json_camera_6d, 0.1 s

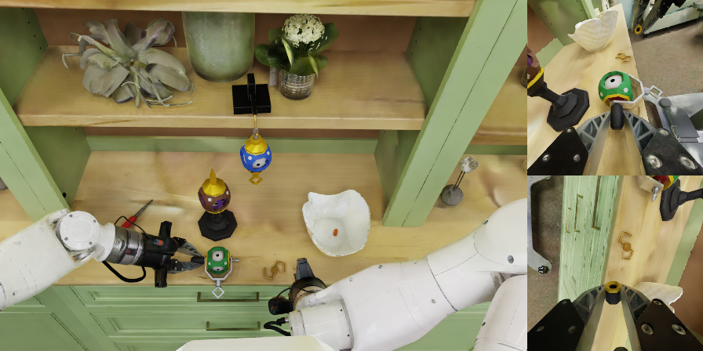R 97 243 926, -1 1 100, -19 -98 1, 21. L -161 202 976, 74 28 61, 1 90 -43, 18. Camera 909, 2 -65 -76
{"right": {"position": [0.097, 0.243, 0.926], "rotation": [-0.982, 0.188, -0.013, -0.188, -0.982, 0.006], "gripper": 0.021}, "left": {"position": [-0.161, 0.202, 0.976], "rotation": [0.675, -0.324, -0.663, 0.012, 0.903, -0.429], "gripper": 0.018}}

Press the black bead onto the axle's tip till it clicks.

{"right": {"position": [0.053, 0.226, 0.934], "rotation": [-0.990, 0.120, 0.070, -0.126, -0.988, -0.087], "gripper": 0.010}, "left": {"position": [-0.161, 0.203, 0.976], "rotation": [0.674, -0.324, -0.664, 0.013, 0.904, -0.428], "gripper": 0.003}}
